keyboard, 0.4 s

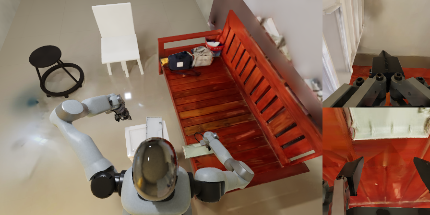R 499 1465 479, 48 87 11, -17 -4 99, 70. L -227 1216 603, 25 97 5, -27 2 96, 0. Camera 1522, 1 86 50, 100 -1 0

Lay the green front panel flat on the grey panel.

R> a96 r8 s39 i21 e6 j12 x8
